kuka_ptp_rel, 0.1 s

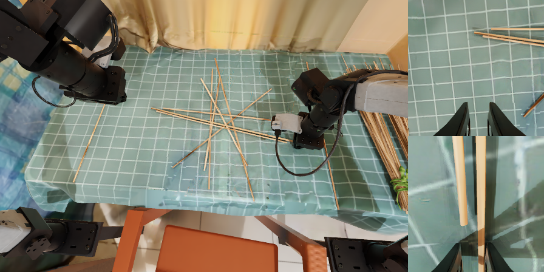R joints 26 109 70 -53 0 -51, 294 -259 14, -3 -1 -100, 97 -23 -3, 22. L joints -36 93 93 -73 -12 -29, 303 222 211, 36 -1 -93, -8 -100 -2, 17. Camera 52 1 542, 43 5 -90, 6 -100 -3

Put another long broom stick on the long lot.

R: PTP_REL {A1 -0.02, A2 -0.05, A3 -0.08, A4 0.02, A5 0.00, A6 -0.02}
R: GRIP(22.5)
L: PTP_REL {A1 -0.21, A2 0.43, A3 0.32, A4 0.35, A5 -0.15, A6 -0.07}
L: GRIP(17.7)
